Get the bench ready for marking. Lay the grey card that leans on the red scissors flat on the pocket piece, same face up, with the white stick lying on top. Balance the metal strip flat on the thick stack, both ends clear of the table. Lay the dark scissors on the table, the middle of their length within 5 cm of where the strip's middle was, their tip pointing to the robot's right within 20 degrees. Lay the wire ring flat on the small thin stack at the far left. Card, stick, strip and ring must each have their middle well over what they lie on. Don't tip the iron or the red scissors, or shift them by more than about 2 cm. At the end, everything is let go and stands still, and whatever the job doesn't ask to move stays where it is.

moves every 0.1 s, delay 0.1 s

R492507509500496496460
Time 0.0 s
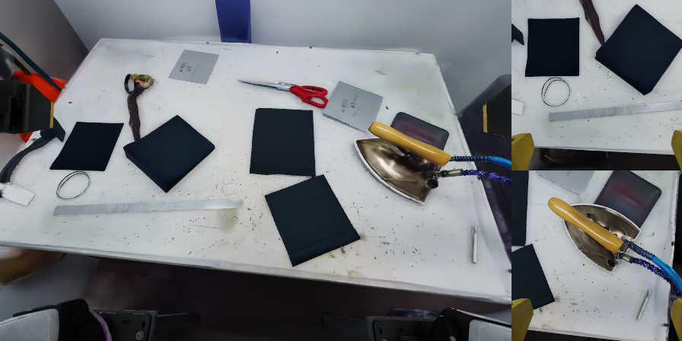C561 R589568303499589545600502499095 L411565308501589546600501496094

R484514519499493493460
R478520528499490490460
R479522533500491488463
R483521533501493488473
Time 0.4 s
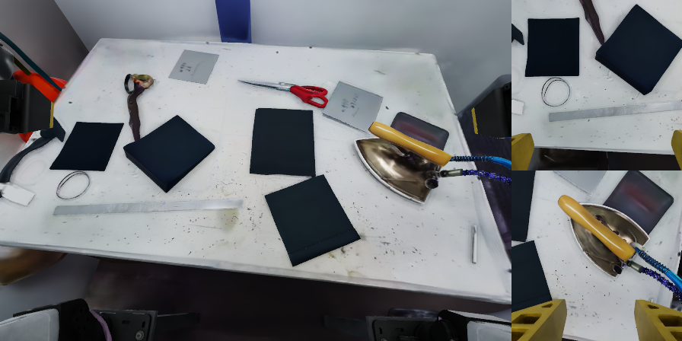C561 R581573309500591542599495512029 L411565308501589546600501496094

R484519533502493487490
R484518534502493487500
R483519534502492487500
R482520534502492487500
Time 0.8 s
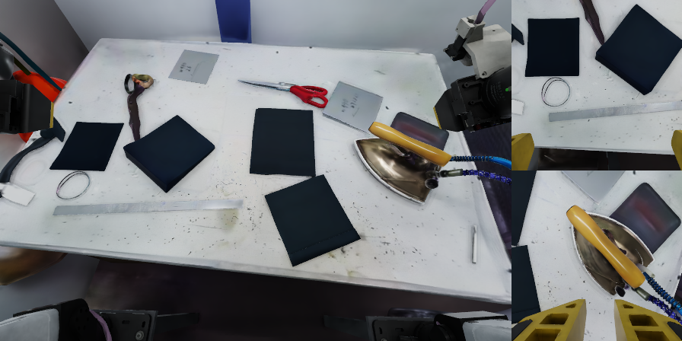C561 R574580318505591542596484523019 L411565308501589546600501496094

R482521534502491486500
R482520533502490486500
R482521534501490486500
R482522534501490486500
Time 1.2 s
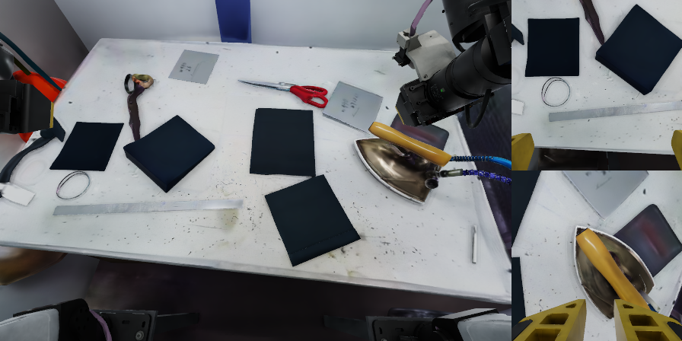C561 R567587328511590542590473533019 L411565308501589546600501496094

R482521534501489486500
R482519535503488486500
R483518536504488486500
R485515534505489487500
